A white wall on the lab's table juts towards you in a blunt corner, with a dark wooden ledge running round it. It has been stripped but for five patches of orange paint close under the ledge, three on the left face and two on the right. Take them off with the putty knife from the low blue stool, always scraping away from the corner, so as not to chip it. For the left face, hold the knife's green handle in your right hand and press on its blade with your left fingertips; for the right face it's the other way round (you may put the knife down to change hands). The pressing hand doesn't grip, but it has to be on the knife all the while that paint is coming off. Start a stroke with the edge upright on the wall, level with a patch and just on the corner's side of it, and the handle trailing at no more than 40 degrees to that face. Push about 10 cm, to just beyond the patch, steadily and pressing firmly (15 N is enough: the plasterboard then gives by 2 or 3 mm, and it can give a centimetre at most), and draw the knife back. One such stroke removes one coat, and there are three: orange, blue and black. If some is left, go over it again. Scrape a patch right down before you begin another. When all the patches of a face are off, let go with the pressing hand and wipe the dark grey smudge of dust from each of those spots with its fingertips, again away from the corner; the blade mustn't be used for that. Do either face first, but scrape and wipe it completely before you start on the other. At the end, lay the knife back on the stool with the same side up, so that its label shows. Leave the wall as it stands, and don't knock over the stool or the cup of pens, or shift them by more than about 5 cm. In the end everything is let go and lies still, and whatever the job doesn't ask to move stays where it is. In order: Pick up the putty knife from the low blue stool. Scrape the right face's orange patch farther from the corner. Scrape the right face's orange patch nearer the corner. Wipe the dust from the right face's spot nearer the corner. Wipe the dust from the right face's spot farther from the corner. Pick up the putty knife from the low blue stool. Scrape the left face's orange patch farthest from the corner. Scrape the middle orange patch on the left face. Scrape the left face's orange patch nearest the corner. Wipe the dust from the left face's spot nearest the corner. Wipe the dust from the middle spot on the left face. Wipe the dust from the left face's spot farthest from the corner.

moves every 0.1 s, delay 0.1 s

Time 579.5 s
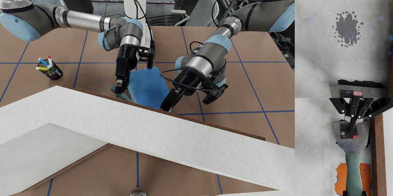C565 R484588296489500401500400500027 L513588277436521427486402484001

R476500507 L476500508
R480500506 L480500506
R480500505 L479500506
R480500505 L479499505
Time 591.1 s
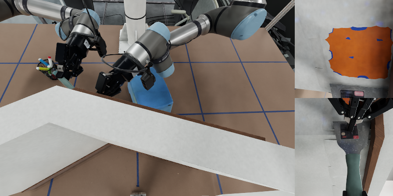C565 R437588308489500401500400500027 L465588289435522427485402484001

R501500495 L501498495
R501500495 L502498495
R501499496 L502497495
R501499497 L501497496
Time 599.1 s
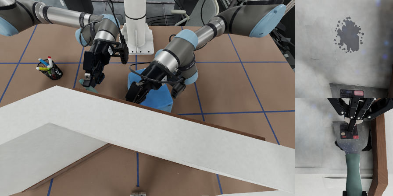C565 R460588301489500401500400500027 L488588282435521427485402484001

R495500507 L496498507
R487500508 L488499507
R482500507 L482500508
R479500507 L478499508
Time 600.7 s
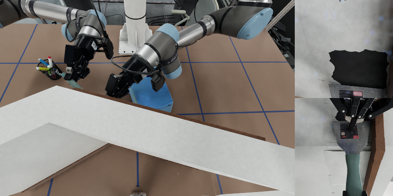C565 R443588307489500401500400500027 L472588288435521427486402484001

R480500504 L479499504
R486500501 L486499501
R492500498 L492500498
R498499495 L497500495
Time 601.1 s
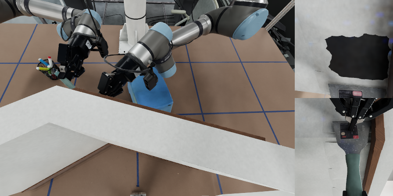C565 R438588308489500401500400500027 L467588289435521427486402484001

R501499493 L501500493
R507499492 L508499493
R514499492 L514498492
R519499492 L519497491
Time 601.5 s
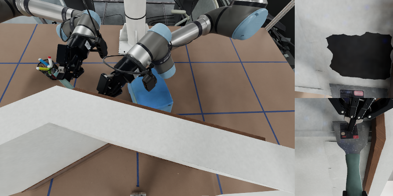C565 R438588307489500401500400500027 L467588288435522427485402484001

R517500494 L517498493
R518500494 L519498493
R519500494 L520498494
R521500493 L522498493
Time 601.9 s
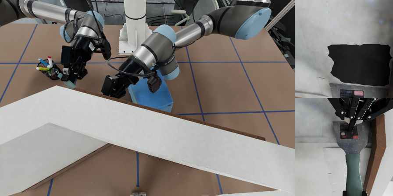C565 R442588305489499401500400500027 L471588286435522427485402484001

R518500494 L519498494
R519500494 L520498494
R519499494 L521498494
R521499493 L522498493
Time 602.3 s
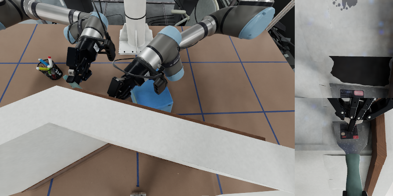C565 R447588304489499401500400501027 L475588285435521427485402484001

R517499494 L518498494
R518499494 L519498494
R519500494 L520498493
R521500493 L523498493
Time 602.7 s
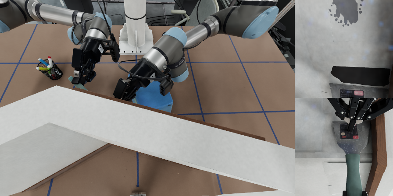C565 R451588303489500401500400500027 L479588284435521427485402484001

R518500494 L519498494
R519499494 L520498494
R520499494 L521498494
R521499493 L523498493
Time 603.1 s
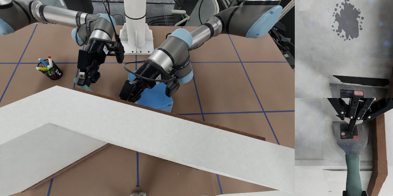C565 R456588302489500401500400500027 L484588283435521427485402484001

R517499494 L519498494
R515499499 L516498499
R512499503 L514498504
R503499506 L505498506
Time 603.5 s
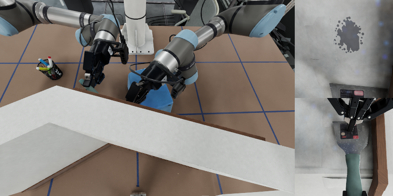C565 R460588301489500401500400500027 L488588282435521427485402484001

R495500507 L496498507
R488500508 L488498507
R482500508 L482500508
R479500507 L478499508
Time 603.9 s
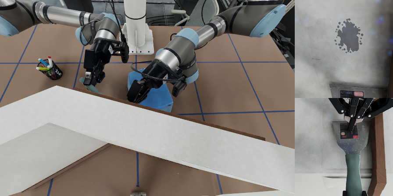C565 R459588302489500401500400500027 L488588283436521427485402484001

R477500507 L476498508
R477500507 L476499508
R477500507 L476500507
R480500506 L480500506
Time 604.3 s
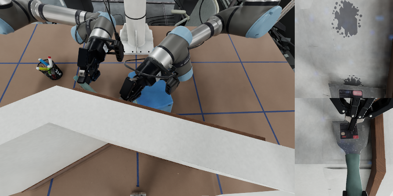C565 R454588304489500401500400500027 L483588285435521427486402484001

R481500506 L481500505
R482500505 L482500505
R483500505 L482500505
R484500505 L483500504
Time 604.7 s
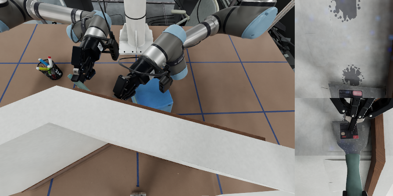C565 R449588305489500401500400500027 L478588287435521427486402484001

R485499504 L484500504
R486499504 L486500504
R487499503 L487500503
R489500503 L488500503
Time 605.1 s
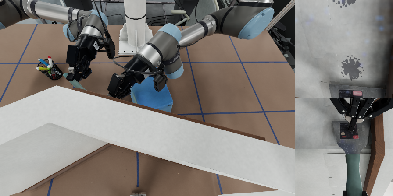C565 R445588306489500401500400500027 L474588288435521427486402484001

R490500503 L489500503
R491500503 L490499503
R492500503 L491499502
R492500502 L492499502
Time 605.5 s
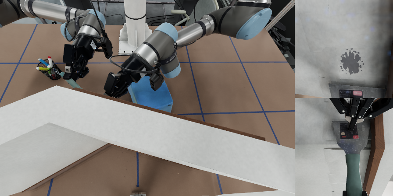C565 R443588307489500401500400500027 L472588289435521427486402484001

R493500502 L493500502
R494500502 L493500502
R495500501 L494500501
R495499501 L495500501
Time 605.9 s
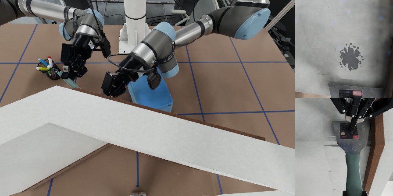C565 R441588308489500401500400500027 L470588289435521427486402484001

R496499501 L495500501
R496499501 L495500501
R496500501 L495500501
R496500501 L495500501
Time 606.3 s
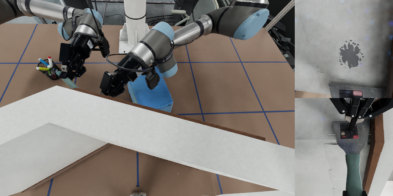C565 R440588308489500401500400500027 L469588289435521427486402484001

R496500501 L496500501
R496500501 L496500501
R496500501 L496500501
R496500501 L496500501
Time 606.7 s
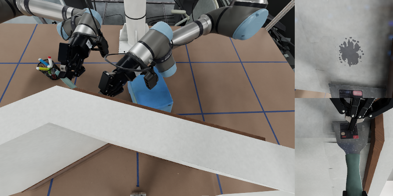C565 R439588308489500401500400500027 L468588290435521427486402484001

R496500501 L496499501
R497499501 L496499501
L497499500
hold
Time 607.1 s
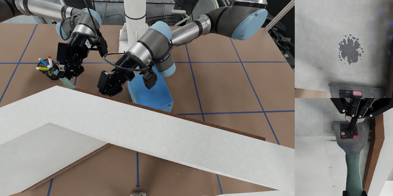C565 R438588308489500401500400500027 L467588290435521427486402484001

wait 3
R495500503 L504502500
R490500506 L508504501
R485500509 L512506501
R483500510 L515507501
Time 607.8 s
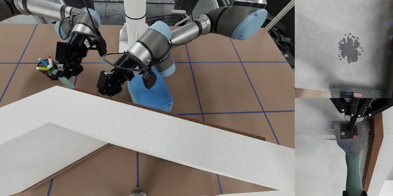C565 R437587309489500401500400500027 L467588290435521427485402484001

R481501511 L514505496
R480501511 L514503491
R479501511 L513501486
R480501511 L513501484
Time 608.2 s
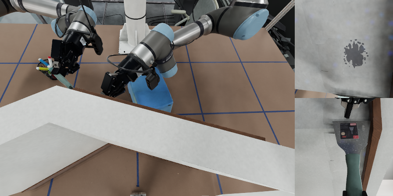C565 R432587312489500401500400500027 L469590290435521427486402484001

R487504513503500497490 L511501484
R494507515506500495490 L509499485
R500510516508500493490 L507498486
R507511515510500492490 L506498489
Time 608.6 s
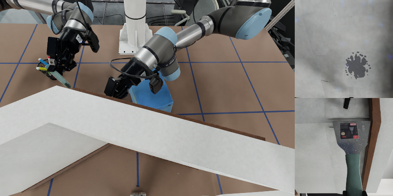C565 R429588315489502401498400499027 L472590286435522427485402484001

R512512513510500492490 L505498491
R516512511510500492490 L504498493
R518511510510500493490 L504498494
R519511509510500493490 L504498494
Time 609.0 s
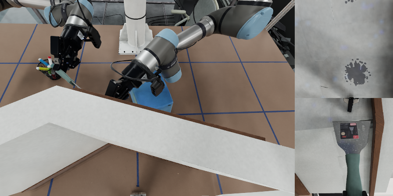C565 R431591318489510401491401491027 L473590284435522427485402484001

R520511509510500493490 L504498494
R521511509510500492490 L504498494
R520511508509500493490 L504498494
R520511508509500492490 L509498493
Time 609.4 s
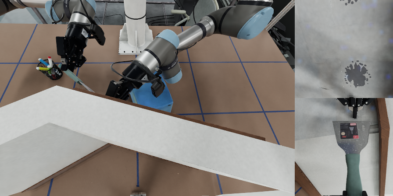C565 R436593320490519402485403483027 L473590284435521427485402484001

R520511508509500493490 L513498492
R521511508510500492490 L517497492
R520511508509500493490 L520498492
R521511508510500493490 L522498492
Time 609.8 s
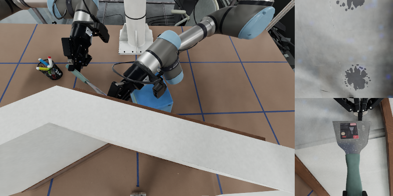C565 R440596322492527404479405475027 L475590283435521427485402484001

R521511508510500493490 L522498492
R521511509510500492490 L523498492
R520511508509500492490 L522498492
R521511508509500492490 L522498492
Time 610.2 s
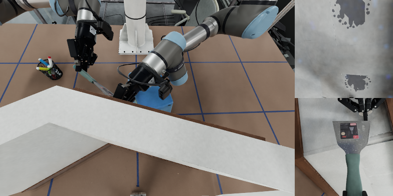C565 R445599324494535407474409468027 L479590281435522427485402484001

R521511508509500492490 L523498492
R521511509510500493490 L523498492
R520511508510500493490 L522498493
R520511508510500493490 L522498493
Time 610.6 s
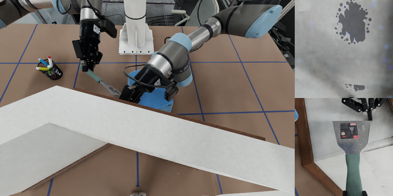C565 R450601326496542410468414461027 L483590280435521427485402484001

R520511507510501493490 L522498493
R520511507509501493490 L523498493
R520511507509501493490 L522498493
R520511507509500493490 L520498496
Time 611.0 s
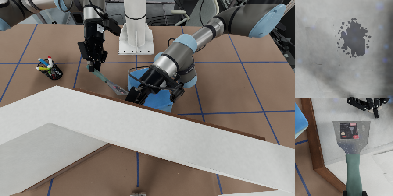C565 R455604328499550413463419454027 L488590279435521427485402484001

R520511507509500493490 L517498499
R520511507510500493490 L515498502
R520510507509500493490 L514498503
R519510507509500493490 L516498501
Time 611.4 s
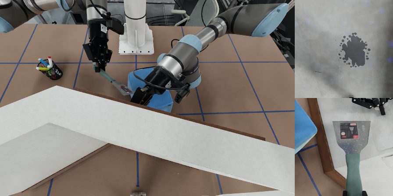C565 R459606330502556417459425449027 L491590279435521427485402484001

R518510506508500493490 L519498498
R518509506508500493490 L522498494
R518509506508500493490 L524498492
R516508505508501494490 L523498492
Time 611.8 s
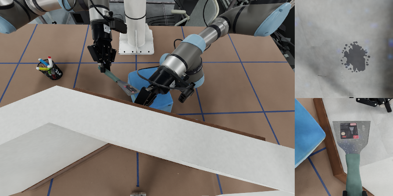C565 R464609332506562422454432443027 L495590279435522427485402484001

R517509506508501494490 L519498493
R518509506508501494490 L514498493
R519510507509500493490 L510499494
R519510506509500493490 L507499494
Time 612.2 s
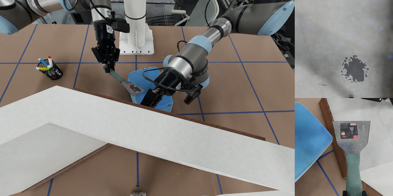C565 R469611334509567426450439439027 L499590277435521427486402484001

R520510507509500493490 L506500495
R521510507509500492490 L506499495
R521510507510500492490 L506499494
R520510507509500493490 L505498494
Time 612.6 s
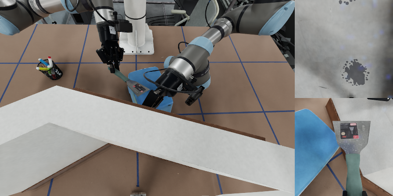C565 R473613336512571431447445435027 L500590277435521427486402484001

R520510507509500493490 L509498493
R521510507509500493490 L513498493
R521511507510500492490 L517498492
R520510506509500493490 L520498492
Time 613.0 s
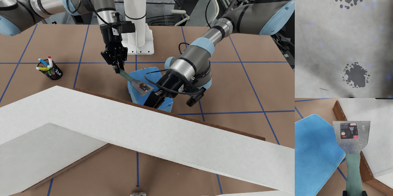C565 R478616338518576437444455430027 L501590276435521427485402484001

R520510507509500492490 L522499492
R521510507509501492490 L523499492
R521510507510501492490 L523499492
R520510507509501493490 L523499493
